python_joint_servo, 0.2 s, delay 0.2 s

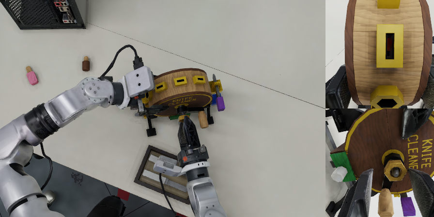R joints -40 -45 67 -25 -26 37 -16, 330 -2 126, 82 57 -2, 12 -14 98, 39. L joints -66 66 -49 0 -66 33 -26, 371 71 155, 48 -71 -51, -83 -55 -1, 62. Camera 105 -38 942, 28 11 -95, 37 -93 0
right.servo_j([-0.701, -0.780, 1.168, -0.441, -0.456, 0.641, -0.274])
right.gripper.move(0.039)
left.servo_j([-1.156, 1.147, -0.858, 0.001, -1.159, 0.583, -0.459])
left.gripper.move(0.062)

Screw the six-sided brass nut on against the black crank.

right.servo_j([-0.749, -0.794, 1.254, -0.442, -0.611, 0.739, -0.244])
right.gripper.move(0.040)
left.gripper.move(0.022)
